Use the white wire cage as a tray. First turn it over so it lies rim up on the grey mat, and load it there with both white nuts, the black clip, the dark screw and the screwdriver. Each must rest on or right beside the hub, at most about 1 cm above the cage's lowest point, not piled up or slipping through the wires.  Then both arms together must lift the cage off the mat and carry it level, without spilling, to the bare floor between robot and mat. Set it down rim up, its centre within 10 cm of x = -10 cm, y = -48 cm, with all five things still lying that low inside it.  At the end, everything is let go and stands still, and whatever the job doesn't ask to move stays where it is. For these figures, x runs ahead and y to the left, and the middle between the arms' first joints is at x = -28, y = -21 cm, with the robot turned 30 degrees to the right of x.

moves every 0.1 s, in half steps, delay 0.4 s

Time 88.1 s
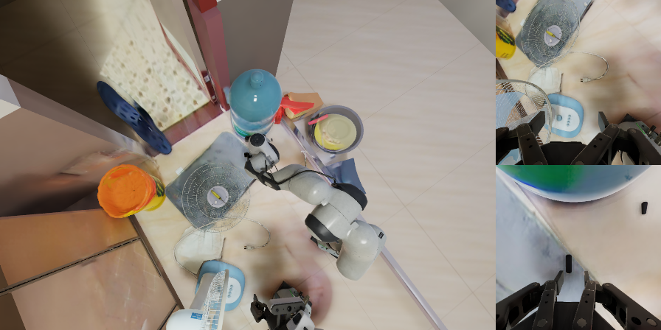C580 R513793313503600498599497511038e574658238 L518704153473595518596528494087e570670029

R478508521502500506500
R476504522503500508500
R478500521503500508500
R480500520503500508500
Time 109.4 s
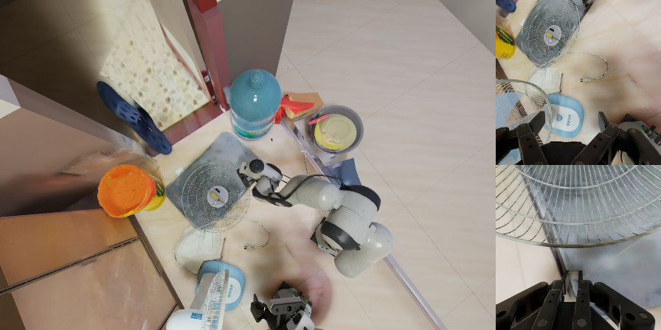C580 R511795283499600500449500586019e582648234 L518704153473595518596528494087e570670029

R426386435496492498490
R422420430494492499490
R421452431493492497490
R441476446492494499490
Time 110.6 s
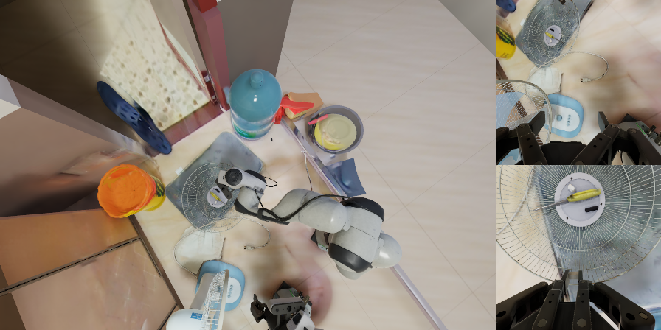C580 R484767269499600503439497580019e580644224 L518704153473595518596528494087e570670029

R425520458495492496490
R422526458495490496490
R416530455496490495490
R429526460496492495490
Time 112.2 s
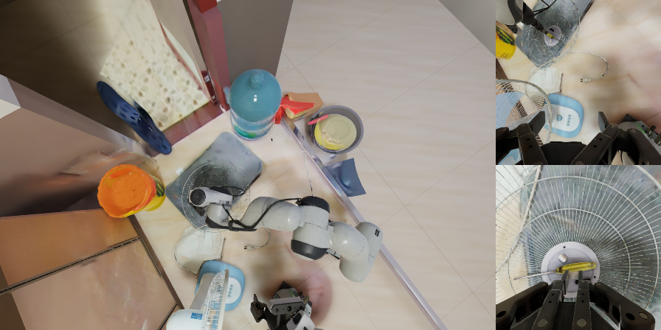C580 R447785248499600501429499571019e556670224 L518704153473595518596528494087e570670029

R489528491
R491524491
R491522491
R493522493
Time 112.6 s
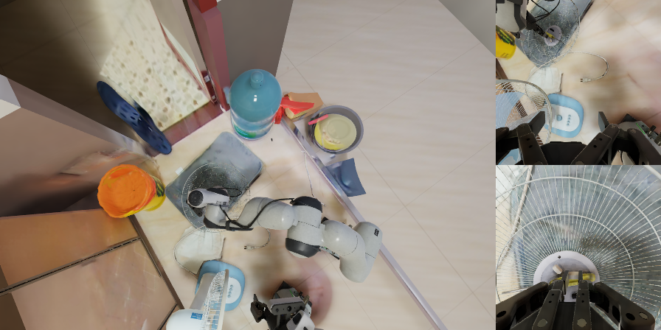C580 R445791247500600500429500571019e553676224 L518704153473595518596528494087e570670029

R493524493
R493518493
R494514495
R494510495
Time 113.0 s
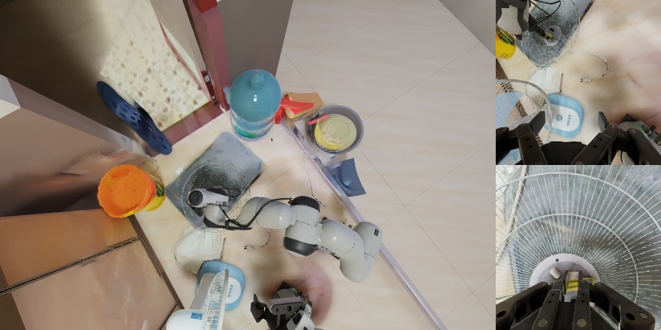C580 R444793247500600500429500571019e552679224 L518704153473595518596528494087e570670029

R493506493
R493506493
R493506493
R494506495
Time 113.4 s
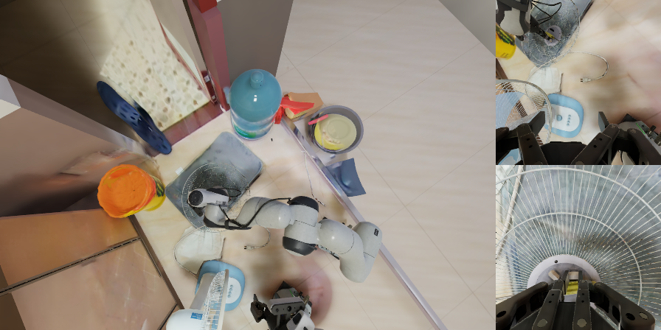C580 R444795247500600500429500571019e551680224 L518704153473595518596528494087e570670029

R496504495
hold
hold
hold
hold
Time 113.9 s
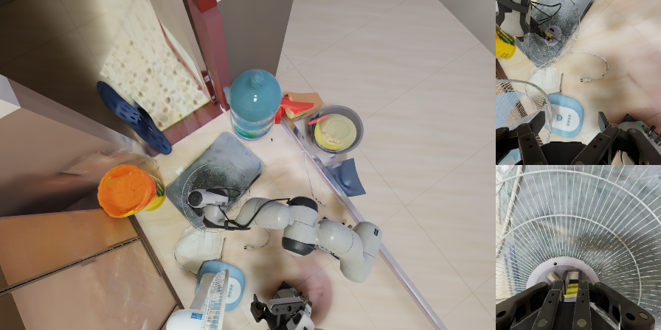C580 R443796246500600500429500570019e551681224 L518704153473595518596528494087e570670029

hold
hold
hold
hold
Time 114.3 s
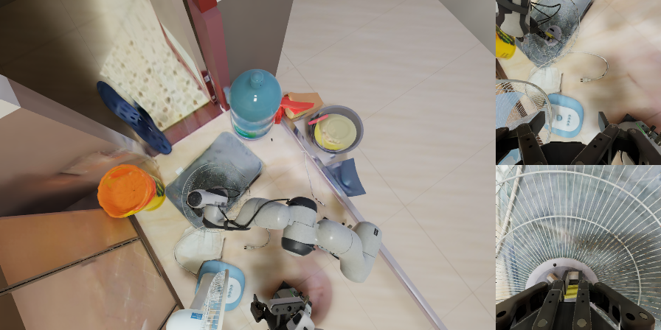C580 R443796246501600500428500570019e551681223 L518704153473595518596528494087e570670029

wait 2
R502500499498502501514
R502500499498502501513
R502500499498500501513
hold
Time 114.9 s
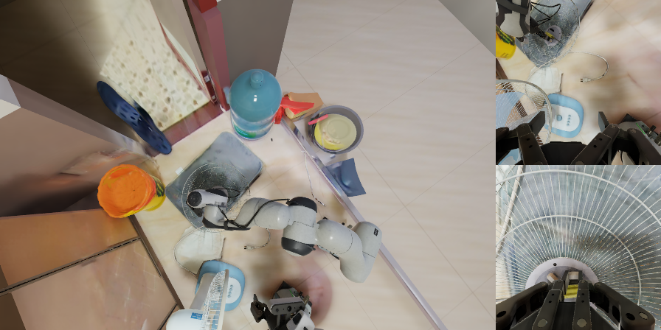C580 R443796246501600500428500569019e551681223 L518704153473595518596528494087e570670029

hold
hold
hold
hold
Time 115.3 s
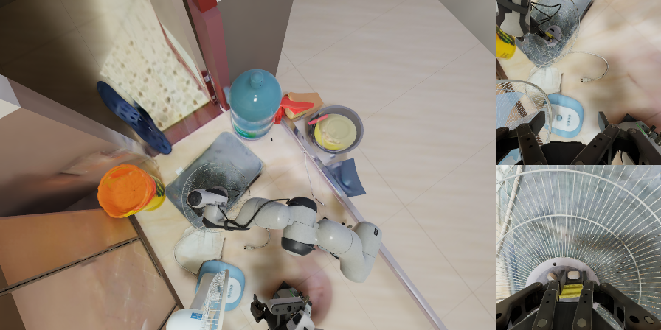C580 R443796247501600500428500570032e551681223 L518704153473595518596528494087e570670029

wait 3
R500478497
R500456497
R500416497
R503378498
R531358512498504501500
R560350528497508502500
R588388543495512504500
R607426549495514504500
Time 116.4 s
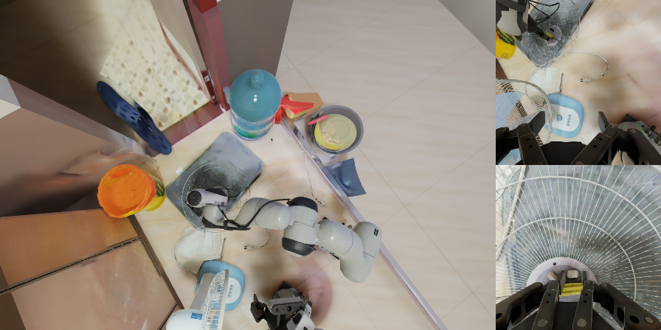C580 R442790247499600500428499569032e552678224 L518704153473595518596528494087e570670029

R612458549496514505500
R589480531496510505500
R586490527496510505500
R582490527496510508500
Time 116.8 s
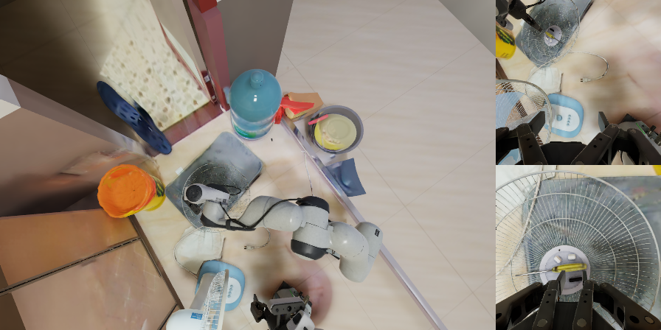C580 R448772253496600498432499573032e559666225 L518704153473595518596528494087e570670029

R585486535497512510500
R573484529499510508500
R575480532499510508505
R578478532497510510505
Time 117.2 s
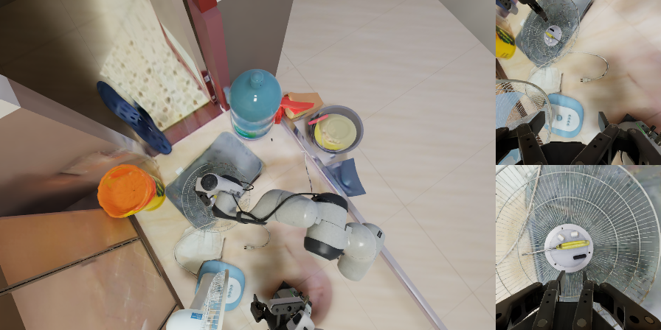C580 R459771261493600496436499577032e568657228 L518704153473595518596528494087e570670029

R581480537495512511505
R571480530497510510500
R573480533499510508500
R573480533499512508500
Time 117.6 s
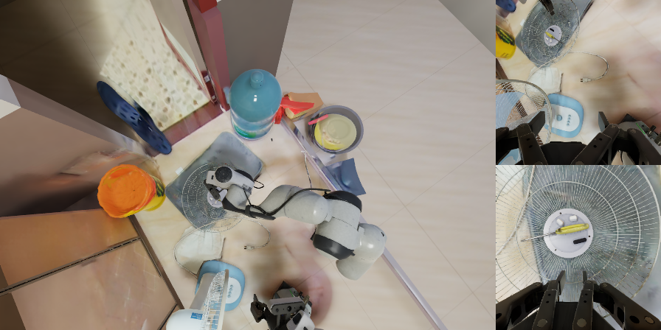C580 R469772267488599494441497581037e575651229 L518704153473595518596528494087e570670029

R579480537497512510500
R566480529499510508500
R568480532499510508500
R569480534497512510500
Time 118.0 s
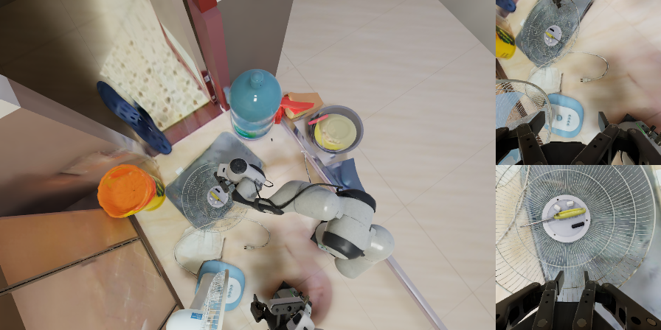C580 R480772275483598493446497584037e581647231 L518704153473595518596528494087e570670029

R575480539498512511500
R565480532499510508500
R569480534499510508505
R568480532499510508505
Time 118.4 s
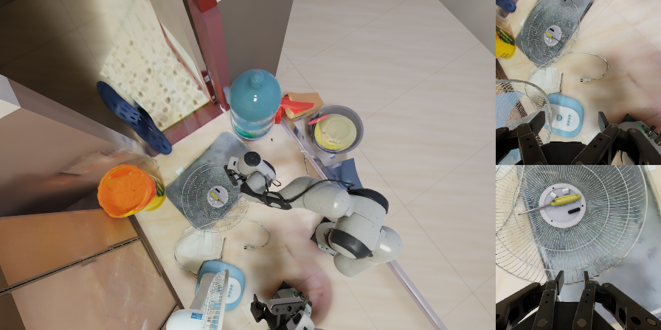C580 R490772281478597492452497587037e587644232 L518704153473595518596528494087e570670029

R573480539498512511500
R559480531499510508500
R565480535499510508500
R564480537499510508500
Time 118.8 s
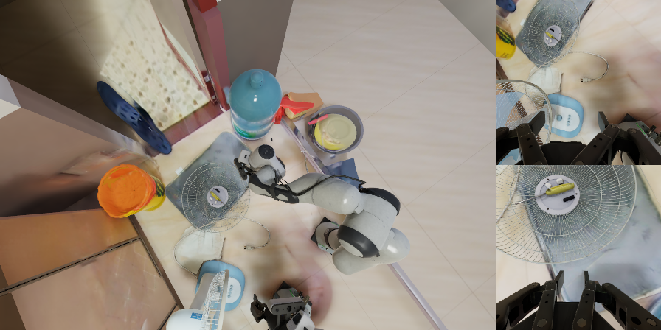C580 R500772288474596491457497590042e593642233 L518704153473595518596528494087e570670029

R569478541498512511500
R558480532500510507500
R562480534500510507500
R563480536499512508500
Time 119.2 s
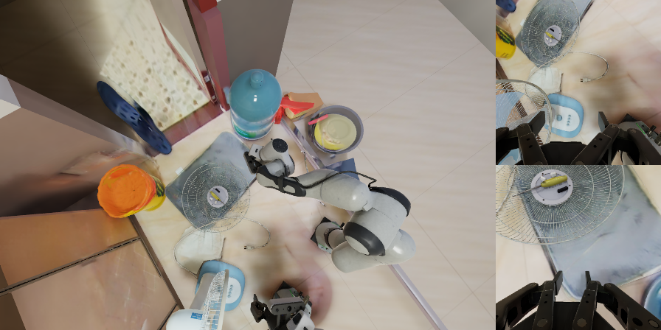C580 R510772295469594490462497593042e598640234 L518704153473595518596528494087e570670029

R567478541498512511500
R557478535499510508500
R560480535499510508500
R562480534496510508500
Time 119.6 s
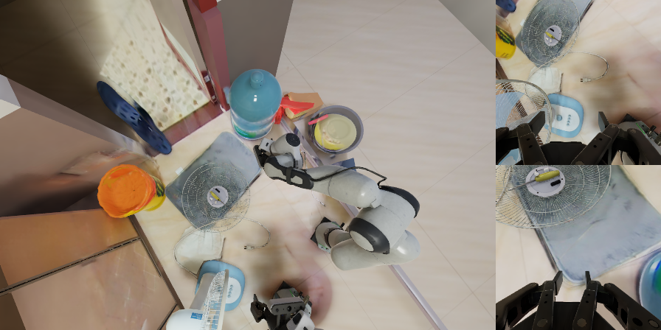C580 R520771302464593491468497595042e602640235 L518704153473595518596528494087e570670029

R566478536495510511500
R554478527496508508500
R558480532496508508505
R559482537494508509505
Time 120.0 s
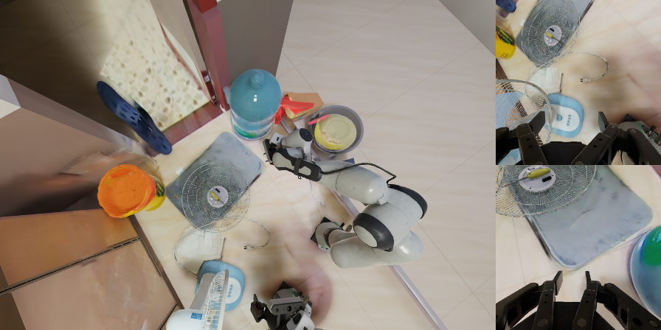C580 R530771310459591493475496597042e606639236 L518704153473595518596528494087e570670029

R563484543493510510505
R550484538494508509500
R542496551494508509500
R530506565494508509500
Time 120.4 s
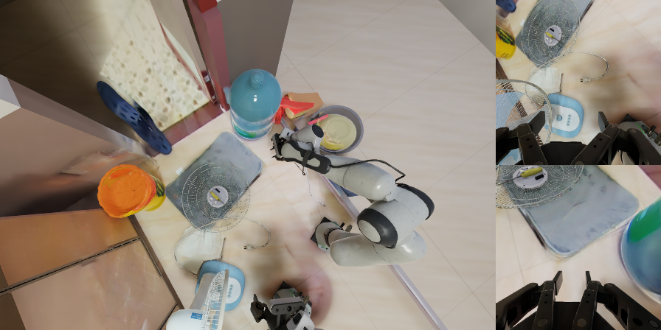C580 R539771316455589494481497598047e610639238 L518704153473595518596528494087e570670029

R525518578494508512500
R513520569494506512500
R496538572494502509500
R478550572496500508500
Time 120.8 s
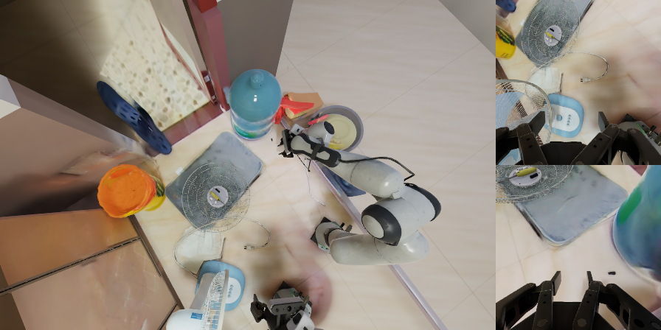C580 R549771322452588495486498599047e614640240 L518704153473595518596528494087e570670029

R463560579495500506500
R465552567
R462558567
R461558563
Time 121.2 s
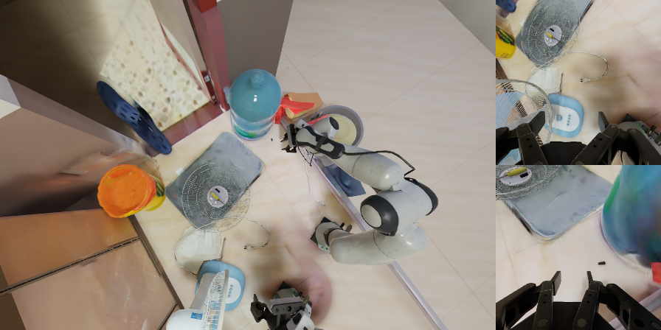C580 R553776330449586496490499600047e616645246 L518704153473595518596528494087e570670029

R462556560
R469546552
R473542542
R476538532
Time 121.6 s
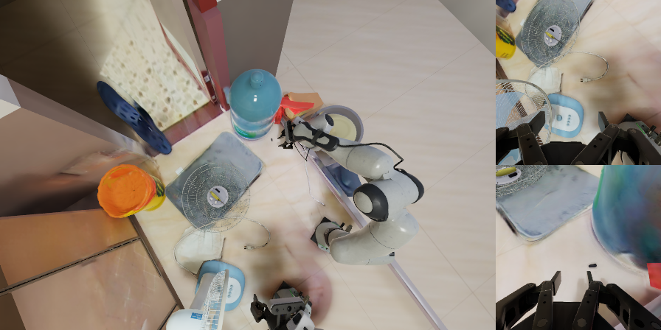C580 R549784337446584495491500600047e615653254 L518704153473595518596528494087e570670029

R479534525501498494500
R481530521501498494500
R484526522503498493500
R485522521503498493500
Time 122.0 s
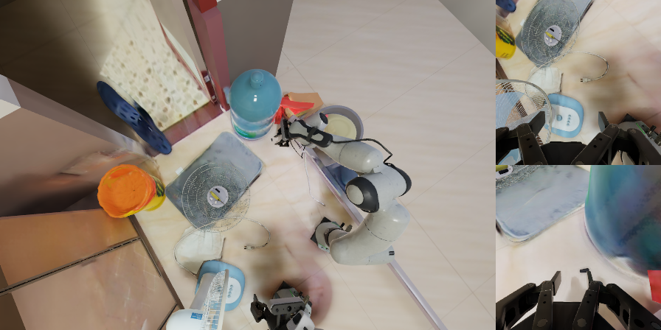C580 R545790341445583494491501600047e613660259 L518704153473595518596528494087e570670029

R487522519503498493500
R487522519501498494500
R486524518501498494500
R488520518501498494500
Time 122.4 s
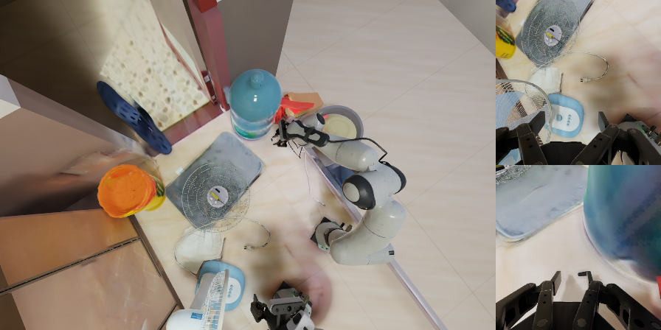C580 R543793341445583494490501600047e612663261 L518704153473595518596528494087e570670029

R491516519501498494500
R492512520501498494500
R494508519503498493500
R494506519503498493500
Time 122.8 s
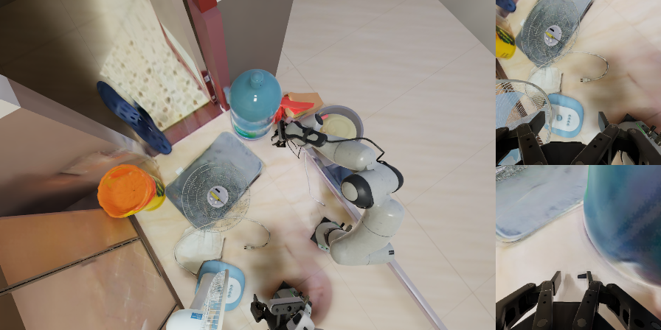C580 R541795341445583494490501600047e611664262 L518704153473595518596528494087e570670029

R496506518503498493500
R495506516
R495506511
R497506507
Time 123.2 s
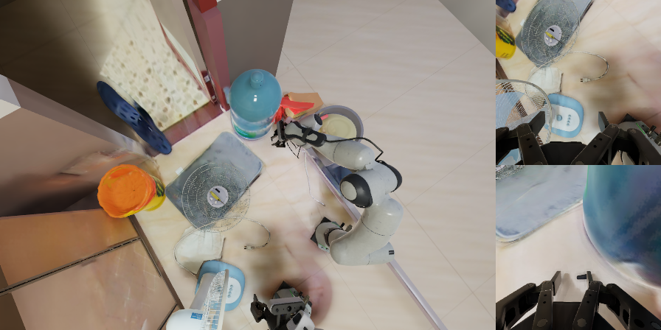C580 R541796342446584494489500599047e611665262 L518704153473595518596528494087e570670029

R501504502
hold
R504498499
R502496499
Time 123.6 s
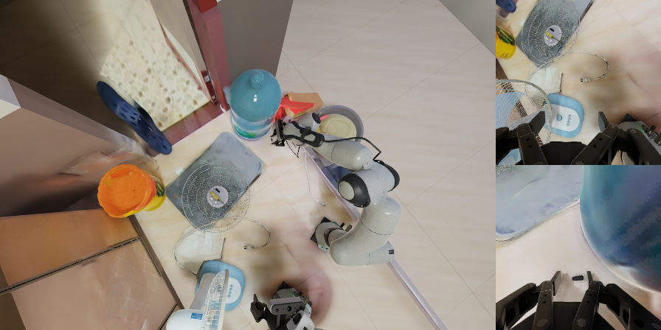C580 R540796344448585494489500599047e610666263 L518704153473595518596528494087e570670029

R500496497
R500496497
R500496497
R500496497
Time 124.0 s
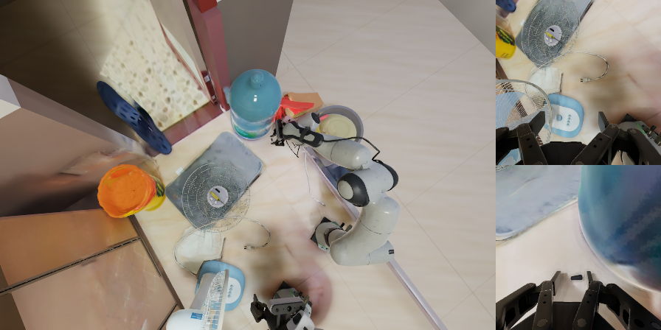C580 R540797344448585494489500599047e609667263 L518704153473595518596528494087e570670029

R500496497
R500496497
R500496497498500501460
R500496497498500501460
R500496497498500501460
R500496497498500501473
R500496497498500501481
R500496497498500501481
R500496497498500501481
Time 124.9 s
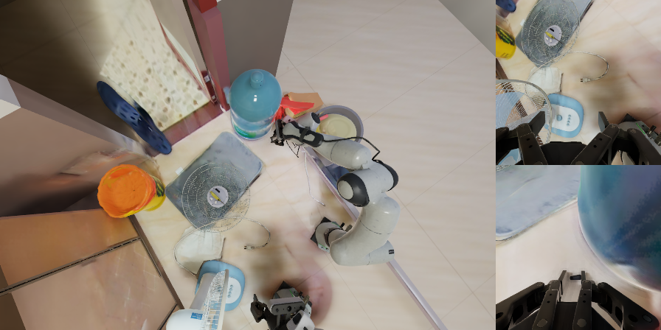C580 R540797344448585494489500599019e610667263 L518704153473595518596528494087e570670029

R499496496
R499496496
R499496496
R499496496
R500476497
R502456496
R511422487
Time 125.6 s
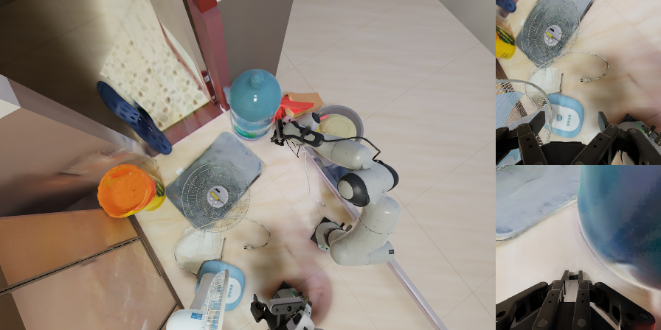C580 R541797344448585494490501599019e610666263 L518704153473595518596528494087e570670029

R520396476
R531370460
R541356448
R539352435
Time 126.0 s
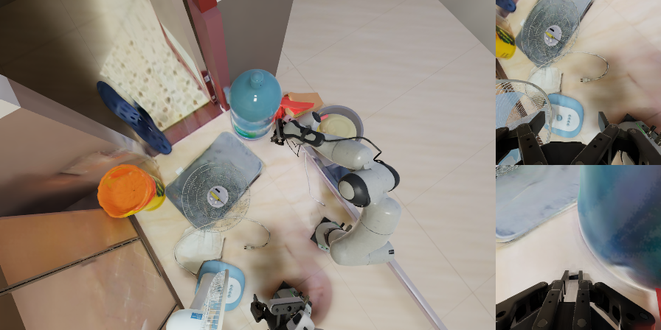C580 R540793345447584494490501599019e611663261 L518704153473595518596528494087e570670029

R533352427
R503388416
R475424412
R454456410
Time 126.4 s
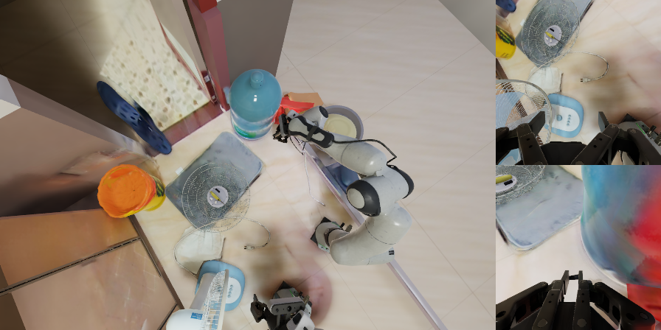C580 R543773342446584493489501599019e613652253 L518704153473595518596528494087e570670029

R461482432
R453496442
R445502451504506502490
R432502448505506504490
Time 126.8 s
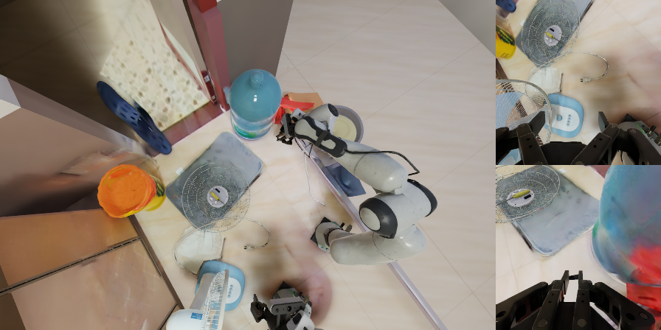C580 R542757331448585492488502599019e613641241 L518704153473595518596528494087e570670029

R442500458505506504490
R442498453507506503490
R440494452507508503490
R435494444507508503490
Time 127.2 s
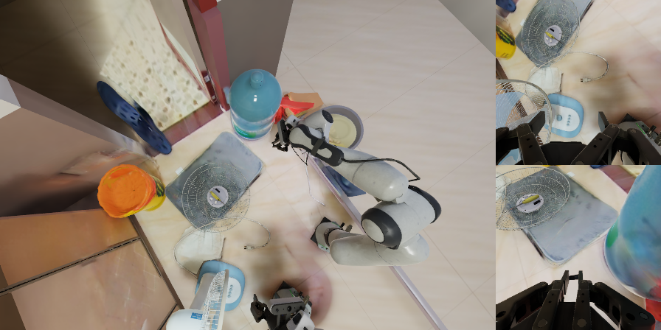C580 R535756322449585491487503599019e612638236 L518704153473595518596528494087e570670029

R447494454504508502490
R445494451504506502490
R443494452504506502490
R435494448505508504490
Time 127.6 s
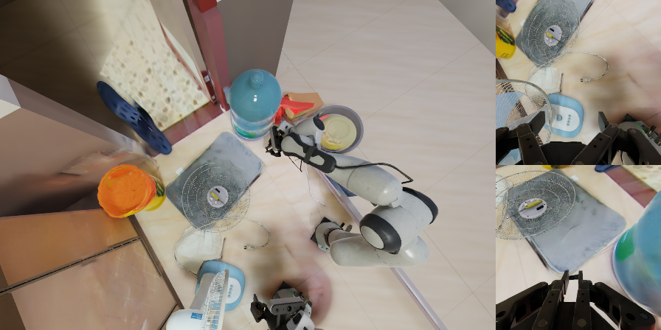C580 R525757314448585491487502599019e609637234 L518704153473595518596528494087e570670029

R448494459505508504490
R444496454507508503490
R445494451506506501490
R436494445504506502490
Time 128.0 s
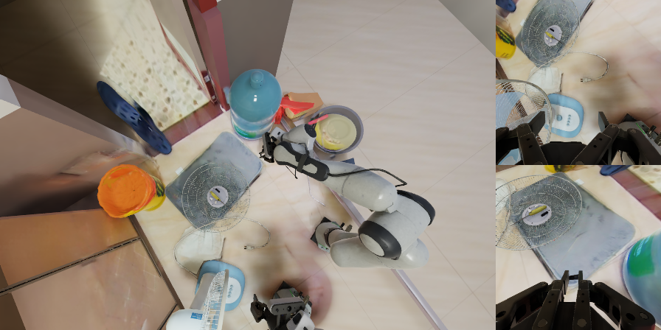C580 R516757306449585491486503599019e606636231 L518704153473595518596528494087e570670029

R448494456504506502490
R447494454505506504490
R444494454505508504490
R438494449504508502490
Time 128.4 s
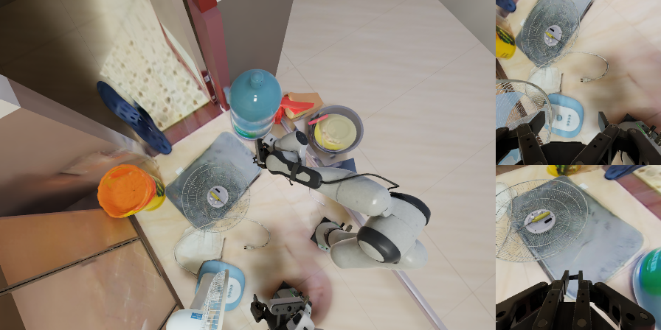C580 R507757298449585491487503599019e604636229 L518704153473595518596528494087e570670029

R449496458504508502490
R446496455504506502490
R443498455504506502490
R436500450504506502490
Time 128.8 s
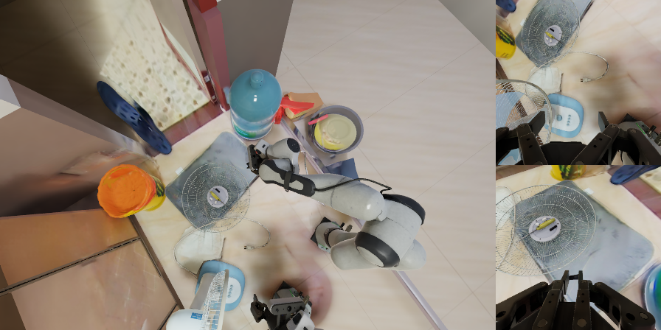C580 R498756291449585491487502599019e601636227 L518704153473595518596528494087e570670029

R447502462506506501490
R443504459506504501490
R441508459506504501490
R433510455506504501490
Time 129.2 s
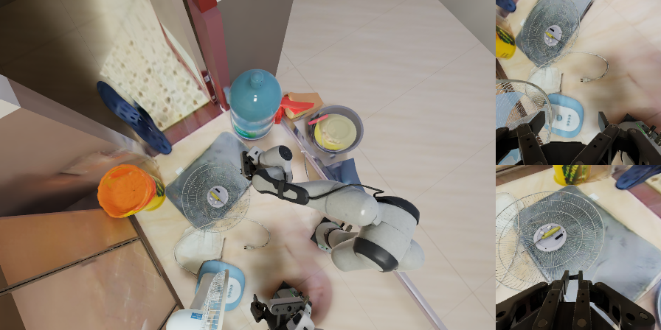C580 R490755282448585491488503599019e598636225 L518704153473595518596528494087e570670029

R444512467506504501490
R437514464
R431516466
R420516461
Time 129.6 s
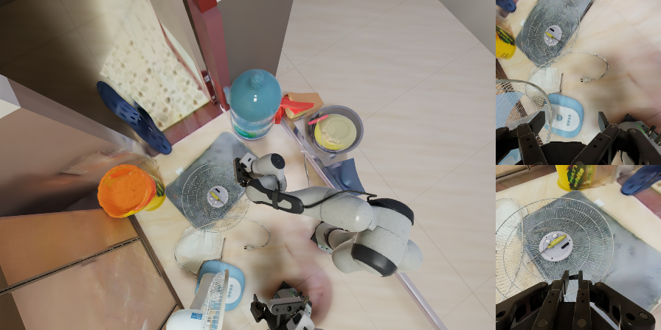C580 R482754274448585492488502599019e595636223 L518704153473595518596528494087e570670029

R430514474
R429532477
R430550482
R427566481
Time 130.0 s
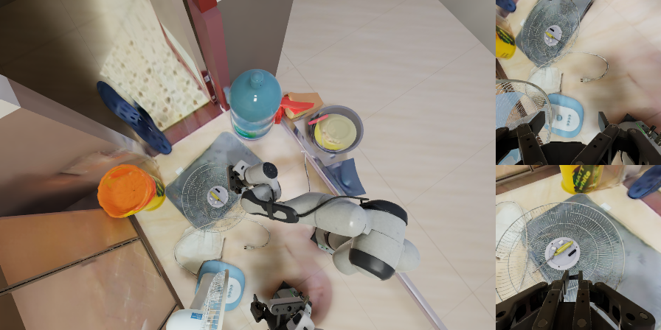C580 R474755265449586493488502599019e592637222 L518704153473595518596528494087e570670029

R439588490
R451602501
R464612511
R472592520
